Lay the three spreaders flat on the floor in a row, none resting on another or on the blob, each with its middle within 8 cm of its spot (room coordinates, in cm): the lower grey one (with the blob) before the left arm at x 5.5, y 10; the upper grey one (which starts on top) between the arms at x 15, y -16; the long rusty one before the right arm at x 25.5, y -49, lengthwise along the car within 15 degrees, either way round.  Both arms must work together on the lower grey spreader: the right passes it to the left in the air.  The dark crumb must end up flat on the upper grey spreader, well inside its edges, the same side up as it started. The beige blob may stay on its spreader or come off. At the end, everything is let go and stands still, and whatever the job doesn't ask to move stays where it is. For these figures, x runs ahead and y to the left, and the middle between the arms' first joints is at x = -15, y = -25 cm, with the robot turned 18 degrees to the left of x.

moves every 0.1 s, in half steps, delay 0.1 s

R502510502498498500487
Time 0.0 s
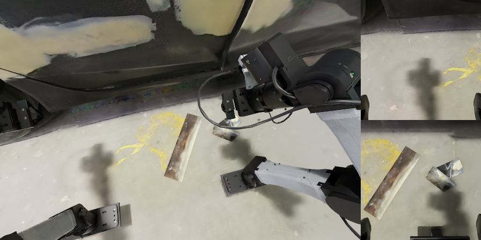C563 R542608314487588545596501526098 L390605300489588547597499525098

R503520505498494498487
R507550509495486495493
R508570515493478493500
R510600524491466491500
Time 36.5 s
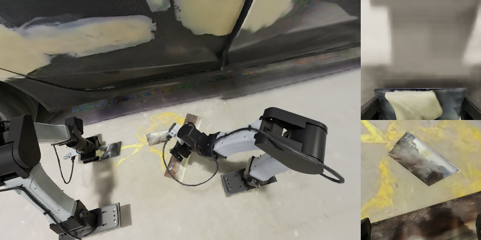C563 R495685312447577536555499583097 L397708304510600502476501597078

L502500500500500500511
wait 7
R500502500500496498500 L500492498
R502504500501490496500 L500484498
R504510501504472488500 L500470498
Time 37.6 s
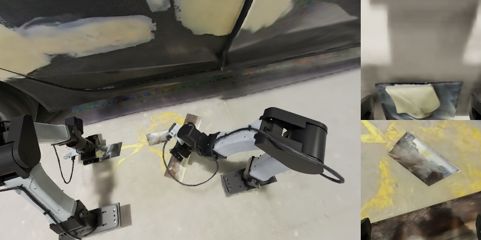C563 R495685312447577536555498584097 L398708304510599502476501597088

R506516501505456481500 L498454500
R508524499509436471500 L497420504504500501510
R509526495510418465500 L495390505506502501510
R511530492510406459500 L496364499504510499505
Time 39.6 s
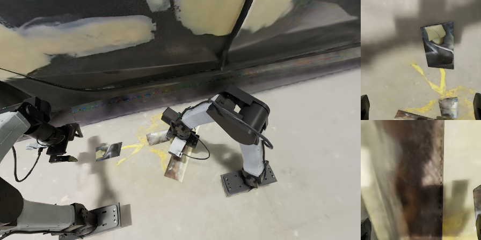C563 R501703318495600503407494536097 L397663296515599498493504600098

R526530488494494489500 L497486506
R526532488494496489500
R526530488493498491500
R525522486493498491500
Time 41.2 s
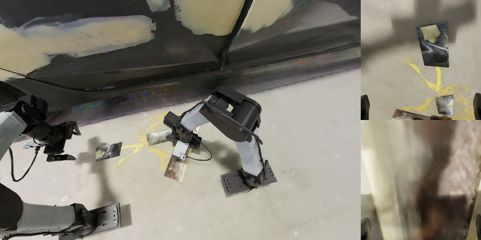C563 R505709316500600500406500533097 L397661297514599499493502600098

R494498501
R494498501
R496498501
R494498501
R494498501
R496498501
R496498501
R496498501
R496498501
R496498501
R496498501
R496498501
R498502502
R498504502
R498508502
R498512502
R500514500500502500500
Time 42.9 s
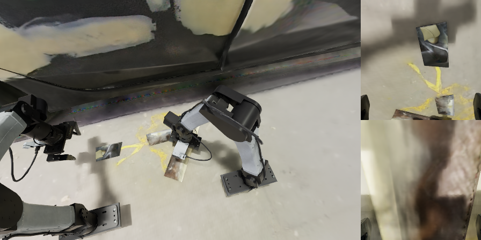C563 R504709316499600500406499533097 L397661297514599500493502600098

R502518498
R502516498
R502514498
R502510498
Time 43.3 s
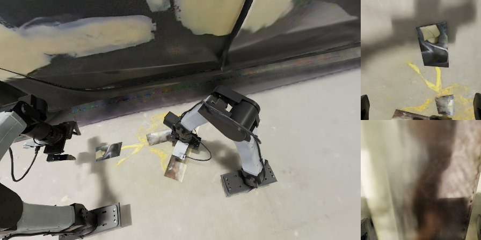C563 R504710316499600500406499533097 L397661297514599500493502600098

R502510498
R502510498
R502510498
R502508498
R502506498
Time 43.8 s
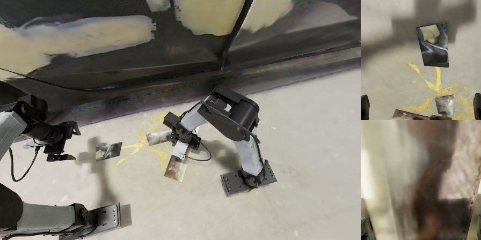C563 R504710316499600500406499533097 L397661297514599500493502600098

R502506498500502498495
R502506498500502498495
R502506498500502498492
R500506500500502500492
R500506500500502500492
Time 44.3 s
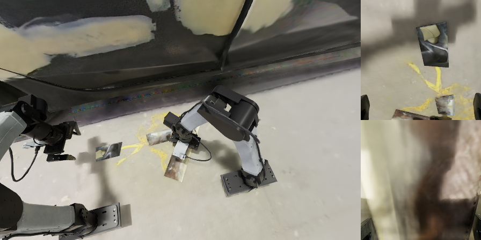C563 R505710316500600500406500533088 L397661297514599500493502600098

R500506500500502500492
R500504500500502500495
R500504500500502500495
R500506500500502500506
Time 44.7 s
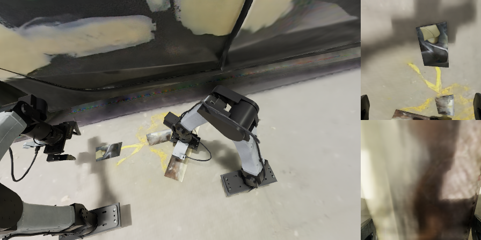C563 R505710316500600500406500533088 L397661297514599500493502600098

R500506500
R500506500
R500504500
R500504500
R500506500
R500506500
R500506500
R498498500
R500492498
R500484500
R500478500
R500458500
R500440498
R507416505500506500500
R510398514502510502500
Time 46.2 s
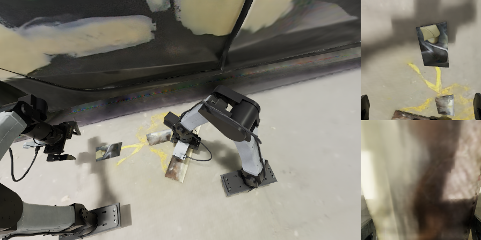C563 R506707315502600499406502534088 L397661297514599500493502600098

R534418530503528505500
R562446542502542502500
R586472544500552498500
R595484539499556496500
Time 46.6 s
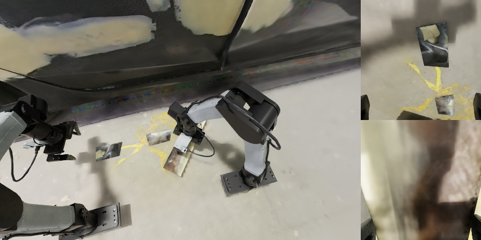C563 R513700323499600500414499551088 L397661297514599500493502600098

R589482538500556498500
R582476545504556501500
R579476551506556503500
R579478551506556503500
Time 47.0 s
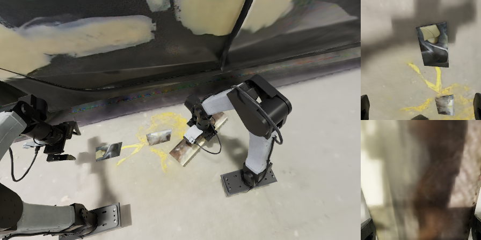C563 R528700329501600498434502575088 L397661297514599500493502600098

R577480551506554501500
R573480550506552501500
R566480547506548501500
R560480546506544501500
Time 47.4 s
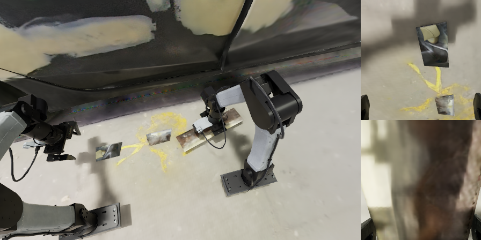C563 R541700336500600497459503591088 L397661297514599500493502600098

R548488542506534501500
R539498536506526501500
R532518527504514499500
R528534525504506499500
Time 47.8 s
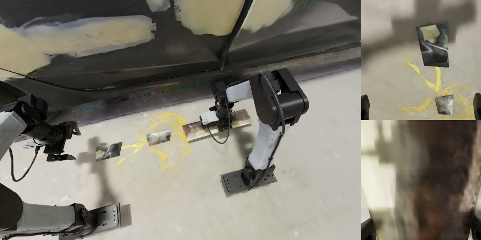C563 R549701341500600498474502597088 L397661297514599500493502600098

R523532524
R516524525506498501500
R508512524508496501500
R503508519506496501500
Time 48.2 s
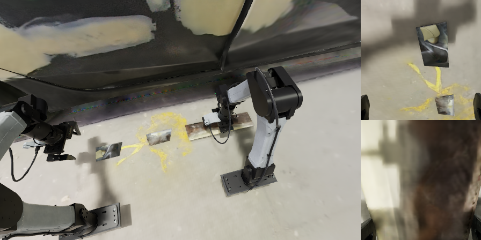C563 R552708343500600498477502597088 L397661297514599500493502600098

R501506516506496499500
R500506514506496499500
R500500512506496499500
R500496512
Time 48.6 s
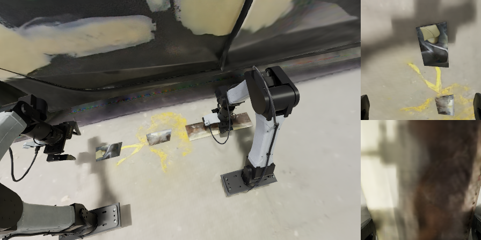C563 R552710343500600499477501597088 L397661297514599500493502600098

R503494509
R503492507
R503492505
R502492502
